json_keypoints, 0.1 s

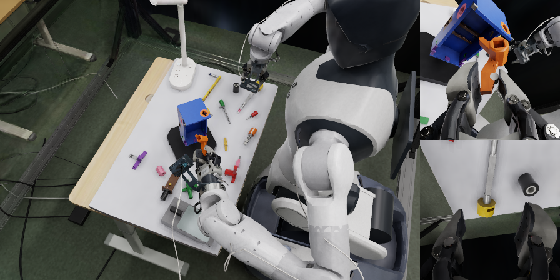R 301 -257 118, 9 -2 -100, 99 -10 9, 61. L 335 189 260, 50 -86 -10, -55 -41 73, 20. Camera 110 743 1244, 19 -51 -84, -94 -35 0
{"right": {"points": [290.4, -255.6, 237.6, 260.9, -253.5, 114.5, 340.8, -261.4, 121.6]}, "left": {"points": [275.3, 292.4, 272.7, 324.3, 181.1, 274.9, 346.2, 197.3, 245.8]}}

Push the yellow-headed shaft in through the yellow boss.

{"right": {"points": [291.1, -282.7, 217.3, 255.6, -281.6, 95.6, 336.2, -295.0, 99.4]}, "left": {"points": [275.3, 292.4, 272.7, 329.7, 185.1, 267.7, 340.7, 193.3, 253.1]}}
